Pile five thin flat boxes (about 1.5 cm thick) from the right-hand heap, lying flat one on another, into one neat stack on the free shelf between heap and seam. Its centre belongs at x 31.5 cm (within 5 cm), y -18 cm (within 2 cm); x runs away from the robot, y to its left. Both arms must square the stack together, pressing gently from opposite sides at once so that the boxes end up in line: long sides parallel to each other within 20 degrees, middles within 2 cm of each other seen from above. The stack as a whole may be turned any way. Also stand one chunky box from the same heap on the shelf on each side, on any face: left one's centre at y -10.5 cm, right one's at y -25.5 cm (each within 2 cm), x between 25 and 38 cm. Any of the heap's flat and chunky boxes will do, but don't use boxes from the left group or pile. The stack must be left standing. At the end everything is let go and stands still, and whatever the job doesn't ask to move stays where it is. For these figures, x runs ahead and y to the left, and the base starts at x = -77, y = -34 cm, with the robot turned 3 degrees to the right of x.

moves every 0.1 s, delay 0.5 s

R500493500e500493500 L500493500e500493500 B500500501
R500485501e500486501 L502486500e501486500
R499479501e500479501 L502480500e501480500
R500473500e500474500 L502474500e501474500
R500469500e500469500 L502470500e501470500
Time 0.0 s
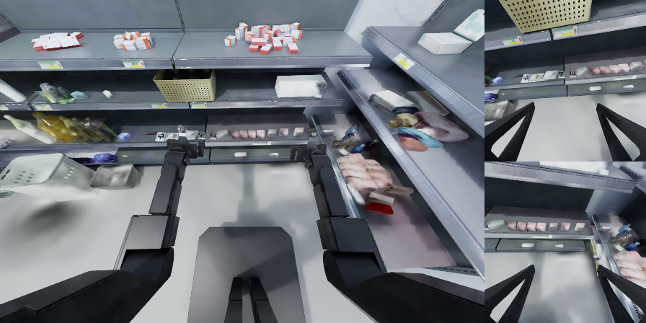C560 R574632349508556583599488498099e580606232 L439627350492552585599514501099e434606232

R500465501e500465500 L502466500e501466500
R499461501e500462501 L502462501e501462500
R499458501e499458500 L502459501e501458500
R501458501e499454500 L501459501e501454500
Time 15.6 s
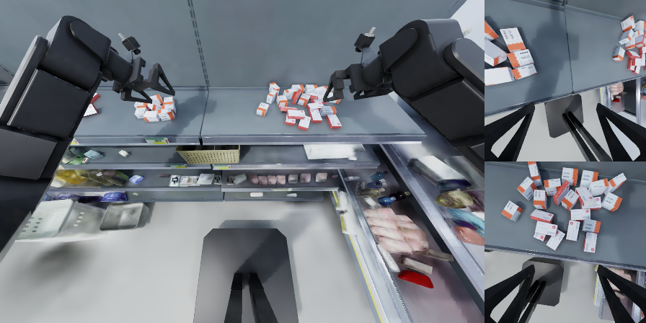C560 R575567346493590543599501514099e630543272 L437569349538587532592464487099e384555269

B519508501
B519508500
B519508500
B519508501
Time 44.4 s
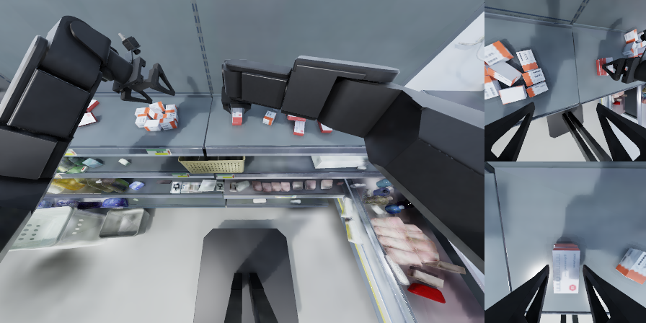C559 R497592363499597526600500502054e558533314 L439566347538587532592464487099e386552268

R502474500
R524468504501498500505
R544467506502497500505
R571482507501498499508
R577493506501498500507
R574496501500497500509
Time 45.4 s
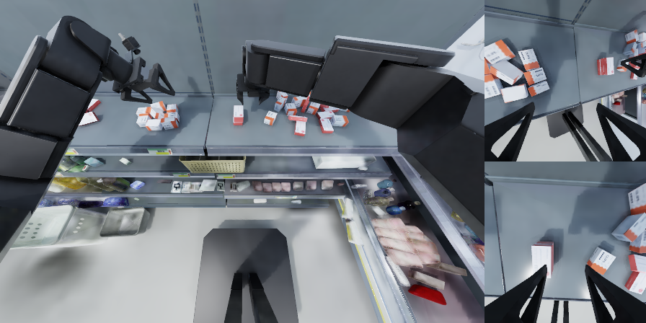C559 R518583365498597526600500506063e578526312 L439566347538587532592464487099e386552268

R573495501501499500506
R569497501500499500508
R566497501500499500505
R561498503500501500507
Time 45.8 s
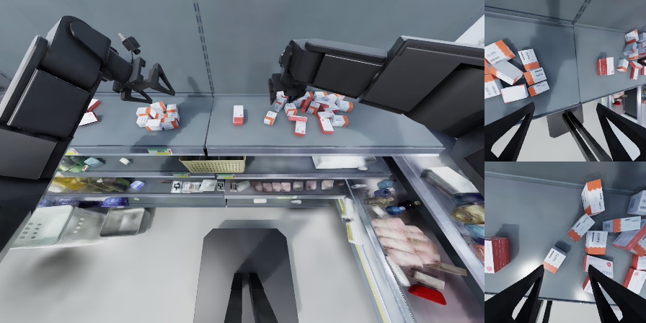C559 R545582366497597525599500513072e601524303 L439566347538587532592464487099e386552268

R558499502500502500505
R547504502500501500500
R540509501
R525516500
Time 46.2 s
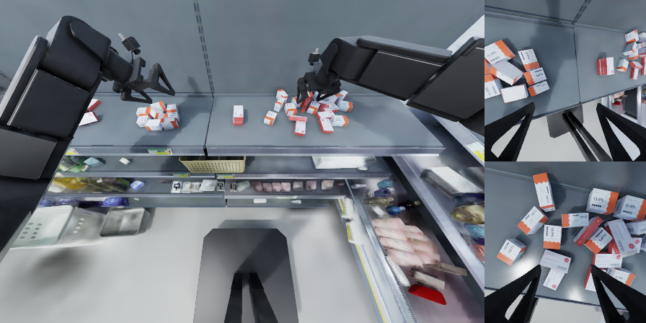C559 R570581366495597526598500520081e617522293 L439566347538587532592464487099e386552268

R514519498
R507512497
R504504497
R503499499
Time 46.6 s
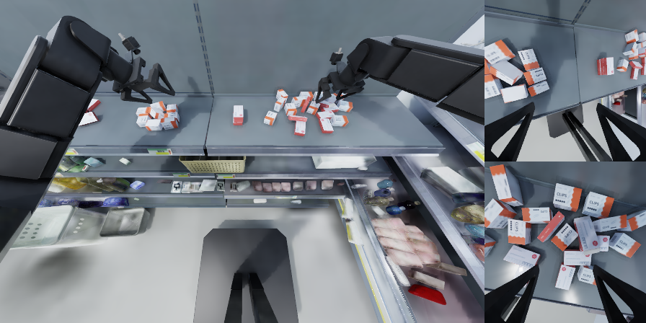C559 R587583368495596526598499522085e623521287 L439566347538587532592464487099e386552268

R503499499
R503499499
R503499499
R502498499
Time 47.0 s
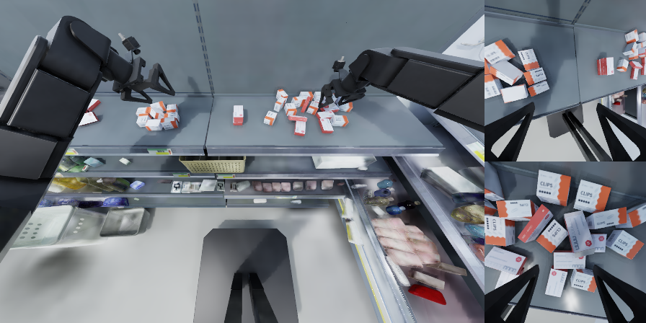C559 R590588368495597526598500520085e624523286 L439566347538587532592464487099e386552268

R503498500
R503498500
R503499500
hold
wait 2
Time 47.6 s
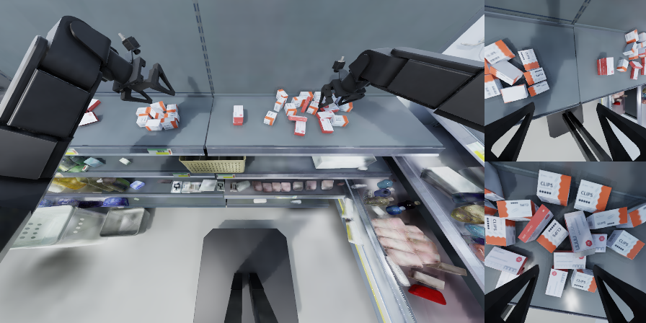C559 R590588368495597526598500520085e624523286 L439566347538587532592464487099e386552268

R502508499
R503516498
R503522497
R503526495
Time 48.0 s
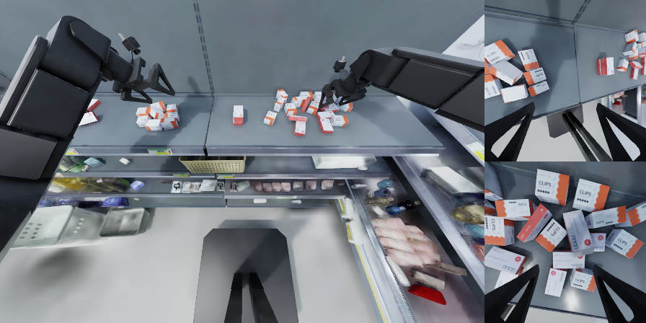C559 R590588367495597526598500520085e624523286 L439566347538587532592464487099e386552268

R501522497
R498518499
R498515499
R495514499
R493510499
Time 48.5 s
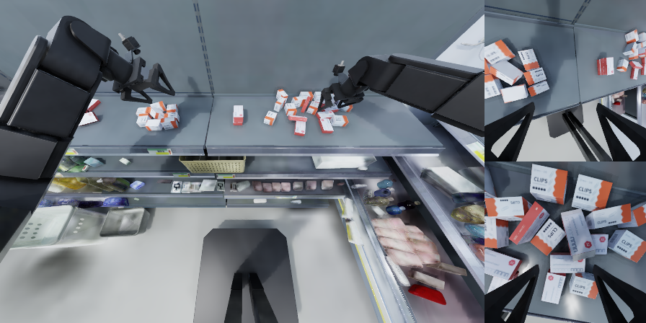C559 R591593368494596527598500519085e624525286 L439566347538587532592464487099e386552268

R492506500
R493503501
R494503500
R493503500
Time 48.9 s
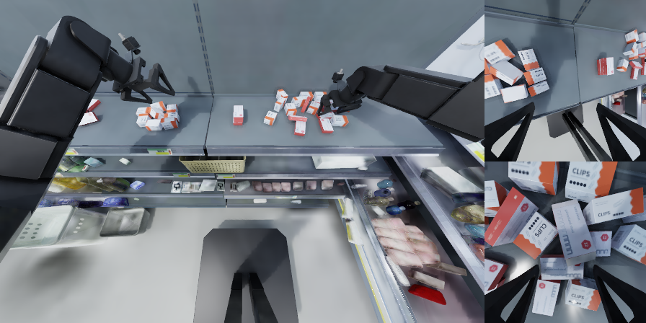C559 R593598367495596527598500517085e624527286 L439566347538587532592464487099e386552268

R494503500
R494503500
R497502499
hold
hold
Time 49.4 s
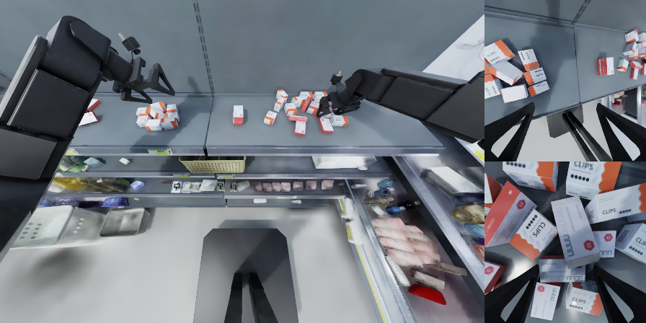C559 R593599367495596526598500518085e624527286 L439566347538587532592464487099e386552268

hold
hold
R500500500500501501495
R500501500500501501495
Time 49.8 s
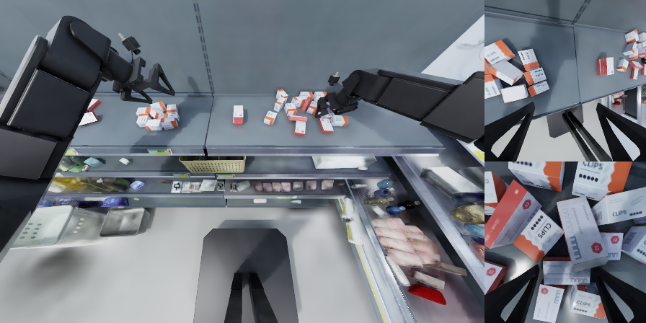C559 R592599367495596526598500519085e623528287 L439566347538587532592464487099e386552268

R500500500500500500491
R500498500500500500491
R500497501500500501491
R500496501500500501491
R501489501500501500491
R501482501500501500491
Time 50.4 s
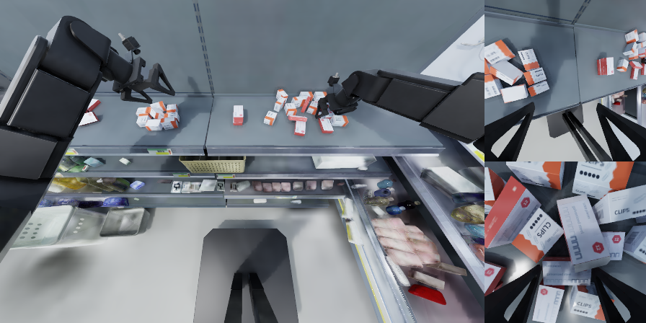C559 R592600367495596526598500519078e623528287 L439566347538587532592464487099e386552268

R500471502501500500495
R498463503502499501495
R501464502502499501495
R503468502502500500506
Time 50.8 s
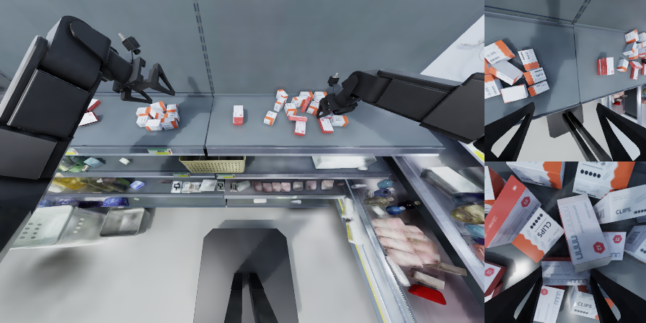C559 R592600366495597525598500519067e623527287 L439566347538587532592464487099e386552268

R502480501
R500488501
R501494500
R502494500
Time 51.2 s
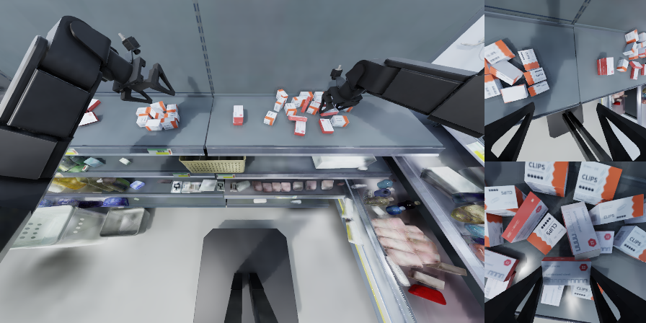C559 R591591367495597524598500519067e624524286 L439566347538587532592464487099e386552268

R502494500
R502494500
R502495501
R502496501
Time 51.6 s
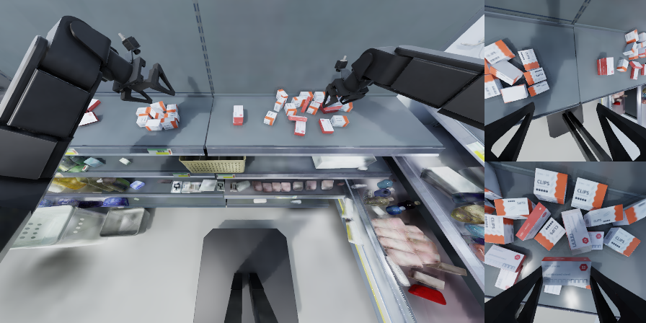C559 R591587367495597525598500519067e625522286 L439566347538587532592464487099e386552268

R500497500
hold
hold
hold
hold
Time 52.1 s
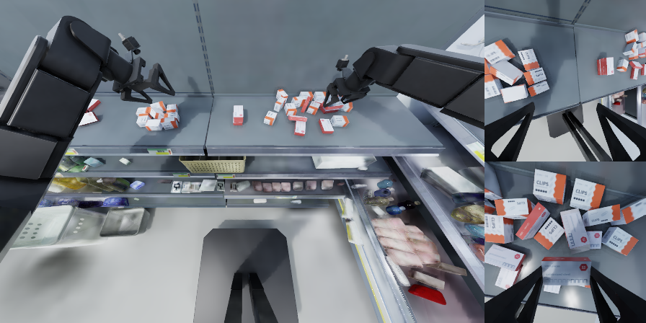C559 R591586367495597525598500519067e625522285 L439566347538587532592464487099e386552268

hold
R489499500500496500500
R479499500500491500500
R463498499500485500500
R450498499500480500500
R434498499500474500500
R428499498500472499500
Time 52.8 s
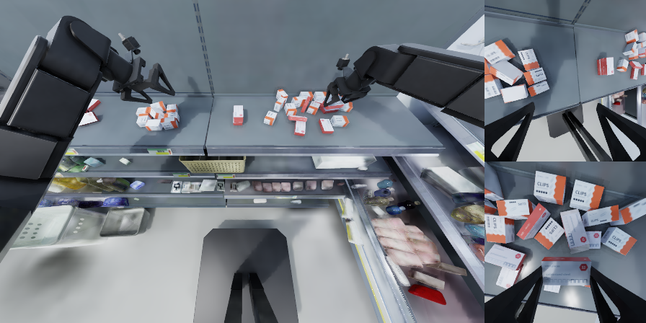C559 R591585367495597525598500520067e625521286 L439566347538587532592464487099e386552268

R426499498500471499500
R426499497500470499500
R428499499500471499500e461505528
R432500500500473499500e456505528
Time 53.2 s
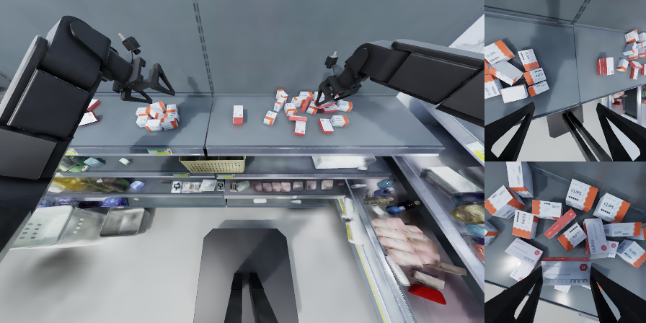C559 R575583366487596524590501544067e621521289 L439566347538587532592464487099e386552268

R433500501500475500500
R436501501500475499500
R441498504501477499500
R446499505501480499500
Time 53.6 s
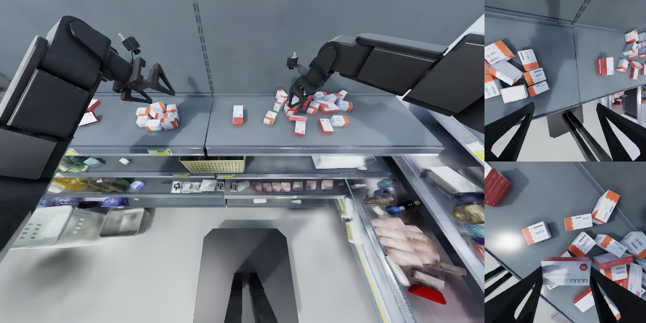C559 R546582363479597516562500578067e608521299 L439566347538587532592464487099e386552268

R455503504500483498500
R460505504500485498500
R466509504501488499500
R470512505501491498500
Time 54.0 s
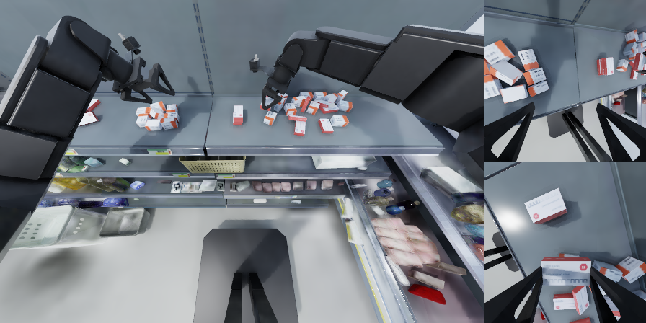C559 R519580362473596507527501596067e590521308 L439566347538587532592464487099e386552268

R483518503500496498500
R492522503
R499521500
R503523499498501498500
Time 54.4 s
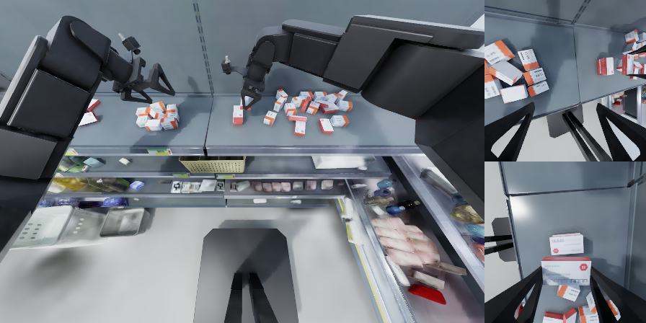C559 R501580361471596501502500600067e573520313 L439566347538587532592464487099e386552268

R502516498
R499510498
R498507498
R498507498
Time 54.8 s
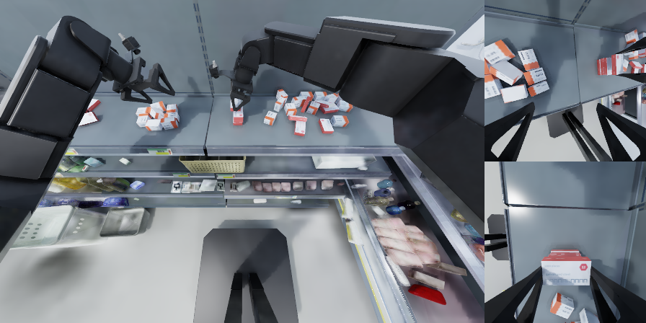C559 R496584363472596501499498600067e565521315 L439566347538587532592464487099e386552268

R498508498
R498508498
R498506497
R499504498
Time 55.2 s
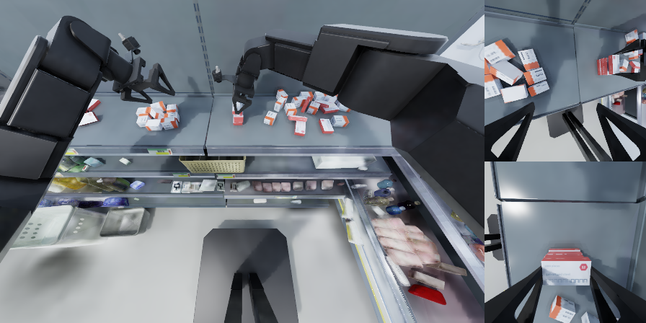C559 R497587363472596500499499600067e565522314 L439566347538587532592464487099e386552268

hold
hold
hold
hold
R500500500500499500520
